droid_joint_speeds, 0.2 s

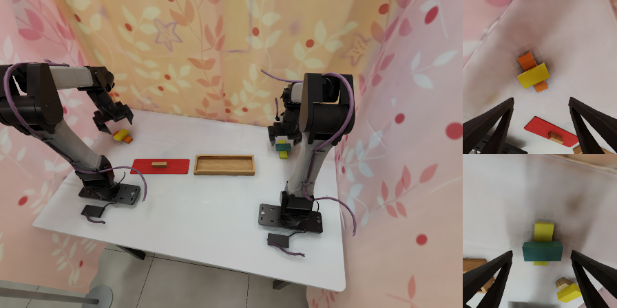R joints 5 102 62 -50 0 -6, 304 -285 43, 1 0 -100, 18 -98 0, 86. L joints 14 86 54 -53 -1 -32, 256 375 83, 9 4 -100, 71 -70 4, 80. Camera -277 -162 707, 60 9 -80, 15 -99 0

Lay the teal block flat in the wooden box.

[0.00, 0.01, -0.01, 0.01, 0.00, 0.00, 0.07, 0.11, 0.18, 0.15, -0.05, 0.04, -0.27, 0.10]
